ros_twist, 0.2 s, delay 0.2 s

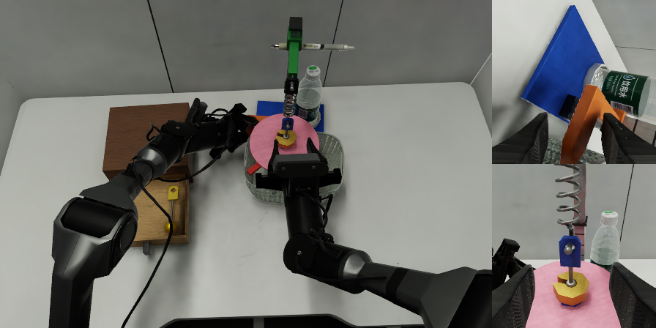R 403 -68 226, 98 3 -17, 3 -100 0, 51. L 544 13 78, 49 -66 -57, 34 -46 82, 36. Camera 11 6 880, 48 2 -88, -2 -100 -3

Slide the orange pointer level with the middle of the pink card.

right_twist: {linear: {x: 0.000, y: 0.000, z: 0.000}, angular: {x: 0.00, y: 0.00, z: 0.00}}
right_gripper: {position: 0.052}
left_twist: {linear: {x: 0.002, y: -0.002, z: 0.030}, angular: {x: -0.01, y: -0.04, z: -0.01}}
left_gripper: {position: 0.036}
